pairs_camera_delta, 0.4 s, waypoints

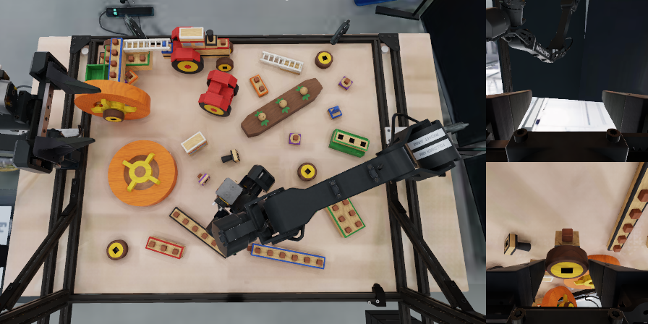R -35 87 697, -47 -11 88, -60 77 -22, 51. L -246 -76 459, 100 2 5, 1 -98 22, 80. Camera 805, 0 -20 -98

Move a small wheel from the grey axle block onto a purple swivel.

R: position x=-3 y=-39 z=-104 rotation rx=+3.9 ry=-23.0 rz=-15.0 grip=-41 | L: position x=+0 y=+0 z=+0 rotation rx=+0.0 ry=-0.1 rz=-0.1
